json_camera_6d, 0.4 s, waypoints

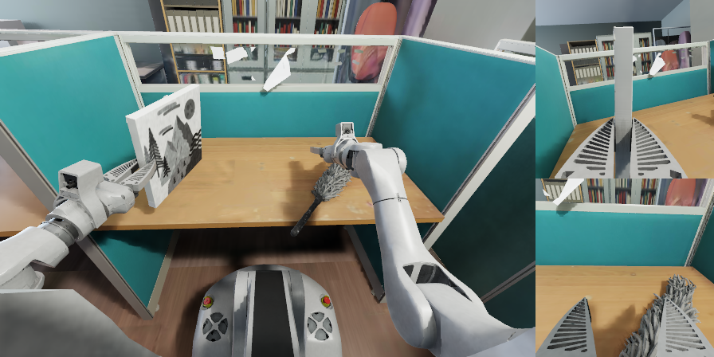R 238 -117 858, -1 -21 98, 100 -2 1, 119. L -329 -40 585, 16 -55 82, 97 24 -3, 26. Base. Camera 561, 2 -78 -62
{"right": {"position": [0.238, -0.117, 0.858], "rotation": [-0.014, -0.978, -0.206, 1.000, -0.015, 0.005], "gripper": 0.119}, "left": {"position": [-0.329, -0.040, 0.585], "rotation": [0.179, -0.802, -0.569, 0.970, 0.241, -0.034], "gripper": 0.026}, "base": [0.000, 0.000, 0.000]}

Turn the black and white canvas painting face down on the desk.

{"right": {"position": [0.238, -0.116, 0.858], "rotation": [-0.014, -0.979, -0.205, 1.000, -0.015, 0.005], "gripper": 0.119}, "left": {"position": [-0.320, -0.043, 0.601], "rotation": [0.566, -0.639, -0.522, 0.809, 0.552, 0.201], "gripper": 0.000}, "base": [0.000, 0.000, 0.001]}
